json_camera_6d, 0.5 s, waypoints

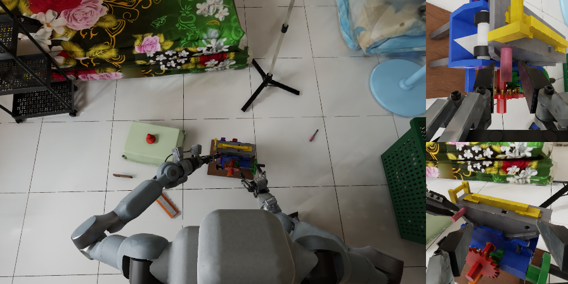R 154 110 1270, -35 -73 58, 93 -35 11, 69. L 20 64 1346, 68 -20 71, 69 -17 -71, 24. Camera 1515, 0 -32 -95
{"right": {"position": [0.154, 0.110, 1.270], "rotation": [-0.122, -0.581, -0.805, 0.930, -0.351, 0.112], "gripper": 0.069}, "left": {"position": [0.020, 0.064, 1.346], "rotation": [-0.262, -0.965, -0.027, 0.686, -0.167, -0.709], "gripper": 0.024}}

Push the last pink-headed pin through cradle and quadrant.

{"right": {"position": [0.312, 0.063, 1.361], "rotation": [0.083, -0.760, -0.645, 0.996, 0.077, 0.038], "gripper": 0.068}, "left": {"position": [-0.006, 0.073, 1.317], "rotation": [-0.261, -0.965, -0.025, 0.684, -0.167, -0.710], "gripper": 0.025}}
